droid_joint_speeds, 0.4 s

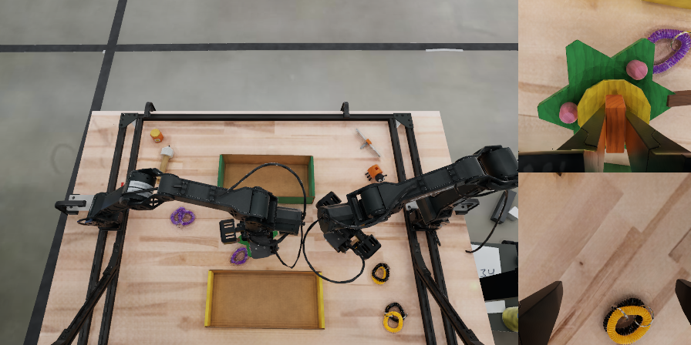R joints 12 85 53 -50 0 -28, -54 -200 90, -2 16 -99, 77 63 8, 80. L joints -7 131 114 -74 1 73, -58 26 90, 0 1 -100, -16 99 1, 12. Camera -301 6 1047, 41 1 -91, 0 -100 -1

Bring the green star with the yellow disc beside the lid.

[0.02, -0.11, -0.07, -0.06, 0.01, 0.04, 0.00, 0.03, 0.13, 0.16, -0.02, 0.00, 0.17, 1.00]
